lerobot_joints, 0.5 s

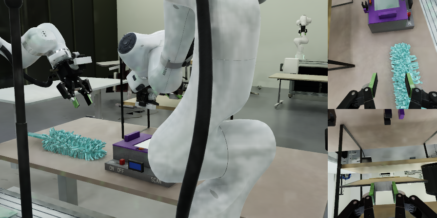R joints 49 -10 -6 -135 -80 144 -72, 499 -63 224, 83 -1 -56, 1 100 0, 37. L joints -43 -31 38 -146 -21 121 102, 388 264 175, -7 -58 -81, -99 12 0, 60. Camera -639 -652 458, 85 47 -22, 49 -87 0
{"right_j1.pos": 49.0, "right_j2.pos": -9.7, "right_j3.pos": -6.3, "right_j4.pos": -134.9, "right_j5.pos": -80.4, "right_j6.pos": 143.6, "right_j7.pos": -72.5, "right_grip.pos": 43, "left_j1.pos": -42.6, "left_j2.pos": -30.6, "left_j3.pos": 37.8, "left_j4.pos": -145.9, "left_j5.pos": -21.3, "left_j6.pos": 120.9, "left_j7.pos": 102.4, "left_grip.pos": 69}

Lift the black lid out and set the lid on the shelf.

{"right_j1.pos": 47.1, "right_j2.pos": -2.8, "right_j3.pos": -6.8, "right_j4.pos": -131.1, "right_j5.pos": -92.5, "right_j6.pos": 145.4, "right_j7.pos": -62.3, "right_grip.pos": 0, "left_j1.pos": -42.6, "left_j2.pos": -30.6, "left_j3.pos": 37.8, "left_j4.pos": -145.9, "left_j5.pos": -21.3, "left_j6.pos": 120.9, "left_j7.pos": 102.4, "left_grip.pos": 69}
